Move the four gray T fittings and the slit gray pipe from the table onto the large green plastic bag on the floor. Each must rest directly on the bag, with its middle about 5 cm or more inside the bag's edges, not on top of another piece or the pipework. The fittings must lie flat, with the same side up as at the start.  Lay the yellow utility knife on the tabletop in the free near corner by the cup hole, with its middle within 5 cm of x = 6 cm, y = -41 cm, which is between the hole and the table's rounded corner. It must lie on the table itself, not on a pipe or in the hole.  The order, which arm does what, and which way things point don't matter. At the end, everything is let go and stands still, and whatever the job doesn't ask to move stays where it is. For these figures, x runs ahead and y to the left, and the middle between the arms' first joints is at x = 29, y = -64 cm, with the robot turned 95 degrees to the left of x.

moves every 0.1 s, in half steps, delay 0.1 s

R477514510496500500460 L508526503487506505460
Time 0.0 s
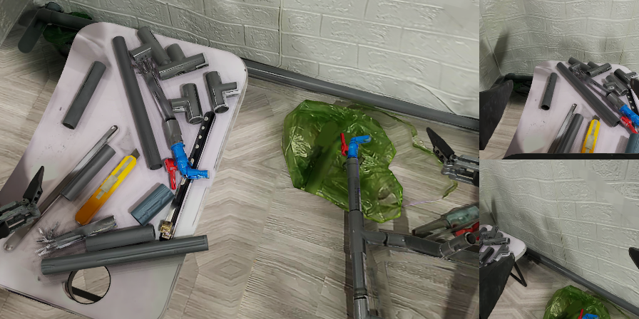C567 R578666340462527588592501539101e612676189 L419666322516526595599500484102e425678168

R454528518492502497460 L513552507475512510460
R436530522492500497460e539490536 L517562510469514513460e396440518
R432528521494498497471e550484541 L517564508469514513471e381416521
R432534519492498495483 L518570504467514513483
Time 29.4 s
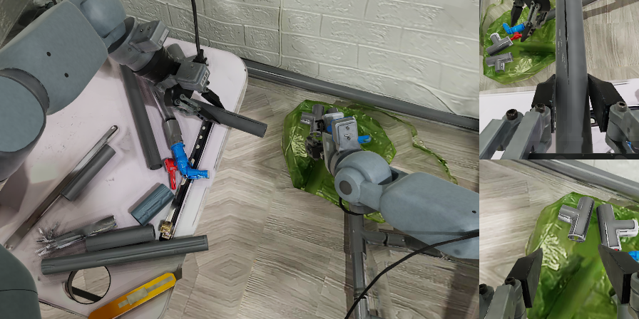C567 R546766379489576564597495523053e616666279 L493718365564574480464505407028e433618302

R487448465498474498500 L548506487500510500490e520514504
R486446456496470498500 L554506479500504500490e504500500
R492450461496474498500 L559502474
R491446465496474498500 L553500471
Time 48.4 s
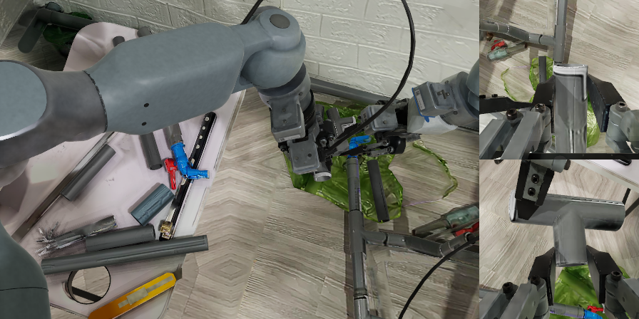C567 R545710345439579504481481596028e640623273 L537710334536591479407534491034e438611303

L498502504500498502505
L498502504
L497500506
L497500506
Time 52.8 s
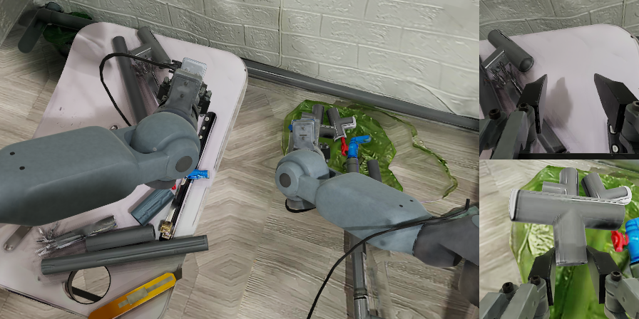C567 R543779379520579557598481493028e591679283 L475714386500563578596522482044e405628285

L472512535497460488500e543496532
L474508538497460488500e549486537
L472504539499462490500
L475500526501476494500
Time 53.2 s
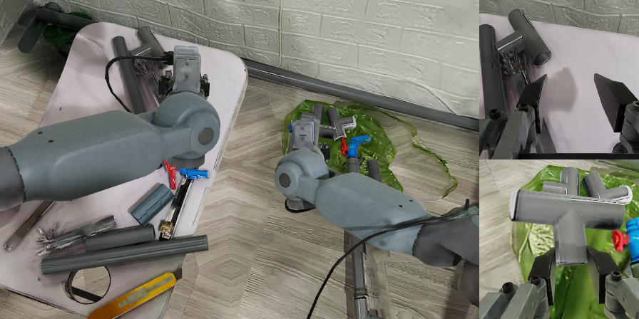C567 R543779379520579557598481493028e591679283 L470717392485566574599513509044e413629291

L484506521499480494500e528484521
L482508520499476492500e536478524
L481498528501478494500
L484498517500486498500
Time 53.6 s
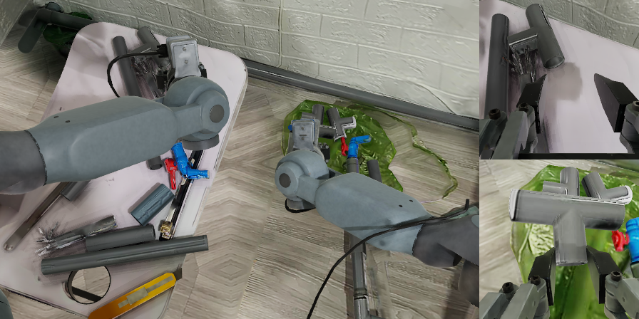C567 R543779379520579557598481493028e591679283 L467718396477568570597508525044e419627295

L489500513500488498500e521486512
L495504510498486496500e525482514
L490498517500486496500
L486498517500486496500
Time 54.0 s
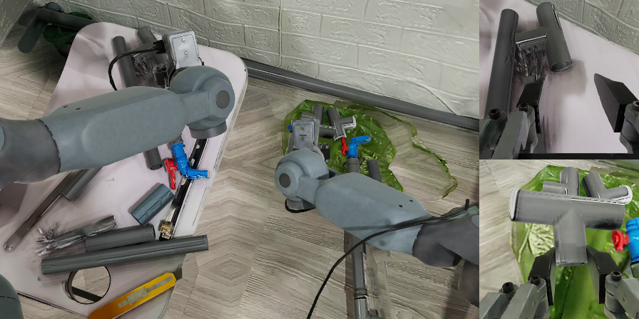C567 R543779379520580557598481493028e591679283 L465719398472569567594506534044e423626297

L487502513500486496500
L493504511498488496500e521490510
L497502506498494496500e517486510
L497494508
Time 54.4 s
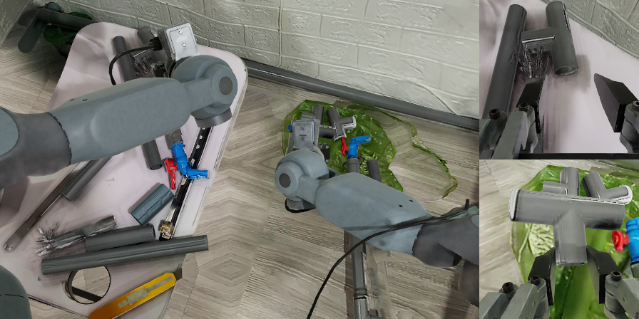C567 R543779379520580557598481493028e591679283 L463720400468570564591503541044e426626299

L498496504
hold
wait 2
R500528500 L488520517500488498500
R500550500 L481536530499478494500
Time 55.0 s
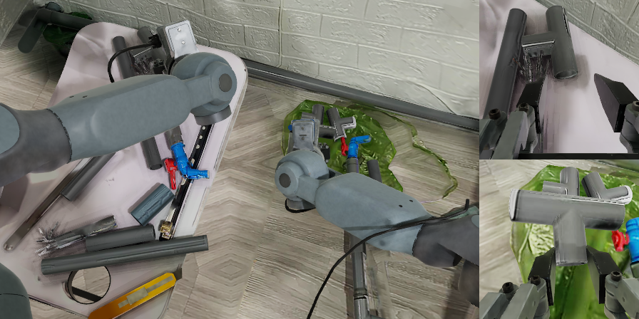C567 R543780380520579557598481493028e591680283 L462720401468570563590503543044e427625299

R502552496 L479540530499478494500
R506540499 L477530526500488498500
R504530502 L482526522e523506506
R502526500 L486524517e520500506
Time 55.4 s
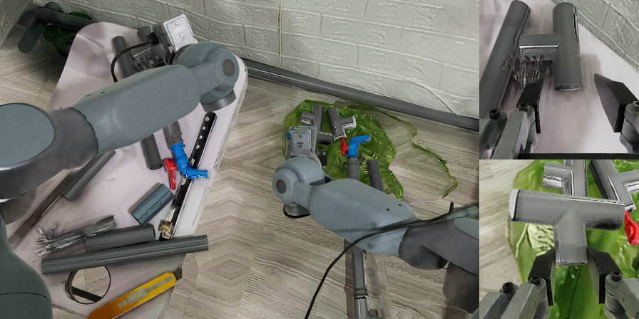C567 R543788379520580557598481492028e586682283 L459727406463572559585500552044e434631301

R502520500 L486514517
R502516500 L489510513
R500514500 L491514507
R500514500 L495514506
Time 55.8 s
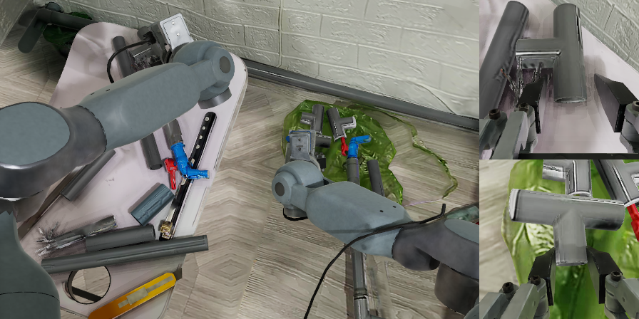C567 R543792379520580557598481492028e583683283 L457730409463571559585501552044e437631302

R498512500 L495514508500498500500
R500512502 L495514508e516498504
R500508502 L496510504e512494505
R500504500 L493500505
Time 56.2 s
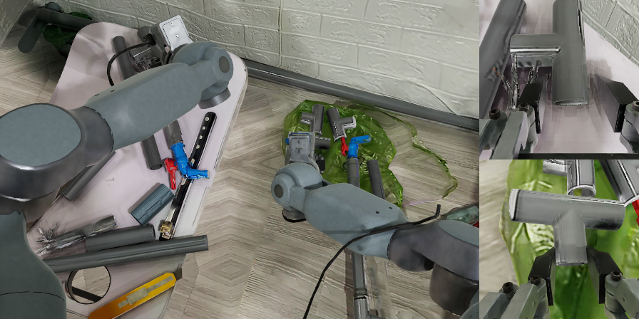C567 R543794379520580557598481492028e582683283 L456733410463572559585500553044e439633302

L498496504
hold
hold
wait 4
R500500500500500500527 L500500500500500500460
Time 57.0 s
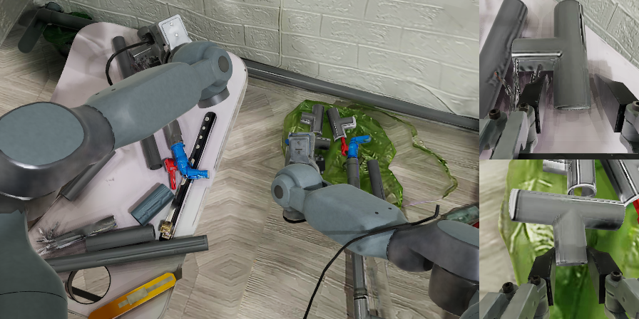C567 R543795379520580557598481493028e581683283 L456732411463571559585501553044e440632302

R500500500500500500527 L500500500500500500460
R500500500500500500524 L500500500500500500467
R500500500500500500508 L500500500500500500472
L500500500500500500472
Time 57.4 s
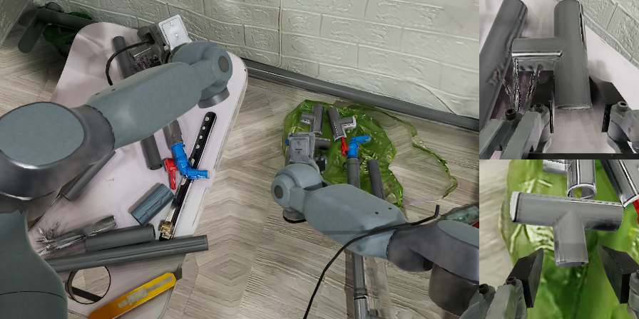C567 R543795379520580557598481493053e582683283 L456732411463571559585501553029e440632302

L500500500500500500472
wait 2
R495456487500496500500 L502454498500504500490
R491412473500494500500 L507408495500508500490
R488410477498480502500 L519418490500522498490
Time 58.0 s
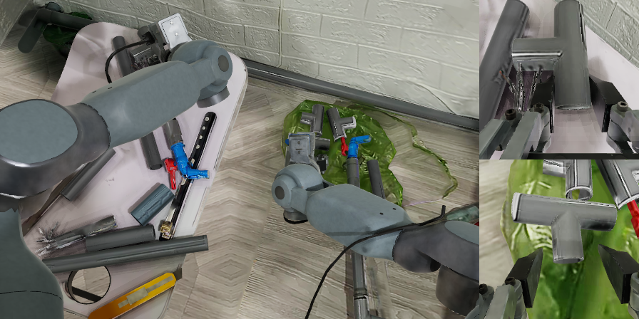C567 R543790377520579557598480494053e586682282 L456728410463572559585501552029e437629302

R483430484495466506500 L536462477500536498490
R499446492494462503500 L540502460498540500490
R502452496494462501500e570458499 L538504460498540500490
R498456496496460502500e562454500 L538500465500540500490
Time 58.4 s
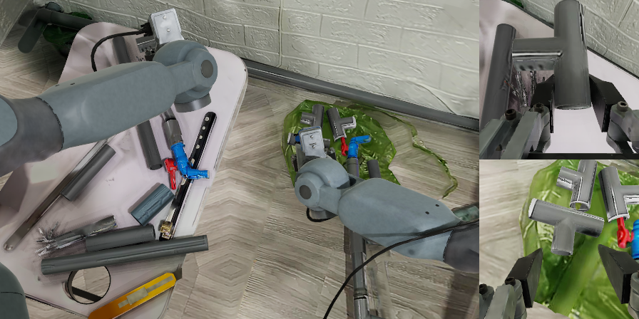C567 R542777374506582557597482517053e603674282 L462720406478572566595500531029e425619299

R503458494496462502500 L534498465500540500490
R508456497496462500500 L534502463498540500490
R504456496496462500500 L534500465498538502490
R506456497494464501500 L531500467500538502490
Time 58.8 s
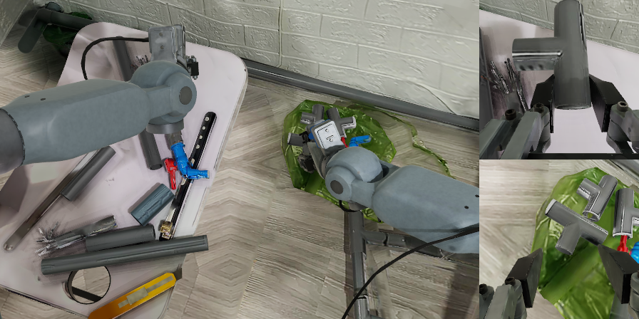C567 R542770372489584553589484544053e614664283 L469720399498572569600500503029e417614295

R508458497494464501500e536430520 L533500467500540500490
R510456499496464500500e532426521 L528500465500538500490
R510456499496462500500 L529500467500538500490
R511452495494462499500 L531500467500538500490
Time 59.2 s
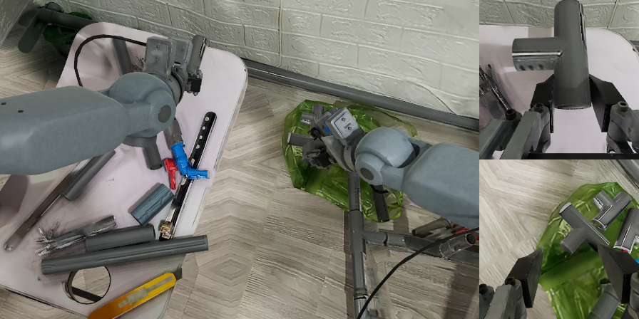C567 R542762370474586544573488567053e621652285 L476720393518572567597500475029e412611292

R514448497496464500500 L527500468500538502490
R514444497496464500500 L527500468500538502490
R513442495496464500500 L527498468500536500490
R514436497496466500500 L525500468500536500490
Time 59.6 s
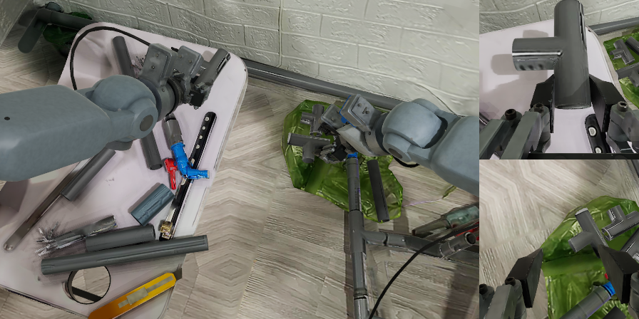C567 R543752367463588531552491585053e625641287 L484720386536572560586500448029e410608290

R518432498496466502500e509440511 L525500470500538500490
R516428498496464502500e507442511 L525498474500536502490
R520426498496464500500 L524498476502536502490
R518424498496466500500 L526496476502536500490
